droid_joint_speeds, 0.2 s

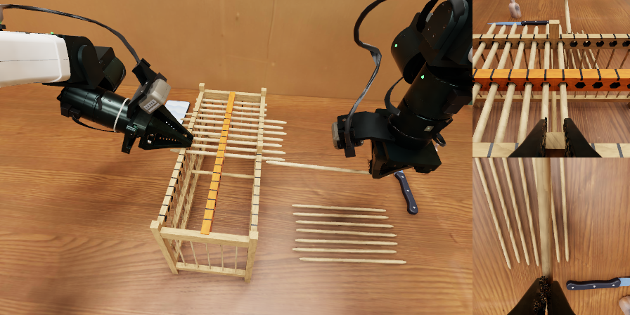R joints 0 97 87 -78 1 -87, 314 -254 179, 5 -1 -100, 100 -5 5, 5. L joints -3 110 83 -62 66 89, 351 80 187, -4 -91 -41, -100 4 0, 12. Camera 23 -31 523, 66 3 -75, 7 -100 2

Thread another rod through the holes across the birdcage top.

[0.01, 0.01, 0.01, -0.01, 0.01, 0.00, 1.00, -0.01, -0.01, 0.00, 0.00, 0.00, -0.02, 1.00]
